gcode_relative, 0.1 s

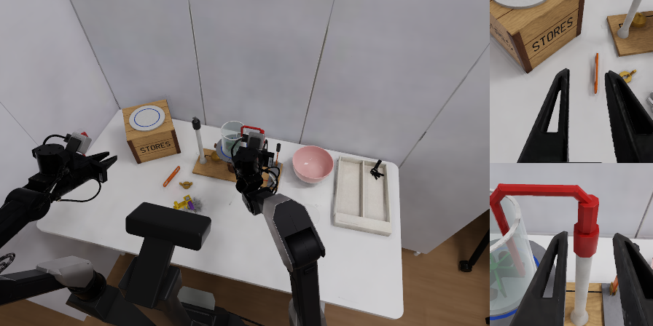R 474 -96 232, 99 0 -17, 0 -100 -1, 29. L 283 299 277, 89 -17 -42, -18 -98 1, 28. Camera -138 -195 965, 57 14 -81, 24 -97 0

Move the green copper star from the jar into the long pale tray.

T1 G91 G1 X4.4 Y0.4 Z-0.5 A0.0 B0.0 C0.0 S29.5
T2 G91 G1 X0.0 Y0.0 Z0.0 A0.0 B0.0 C0.0 S28.5
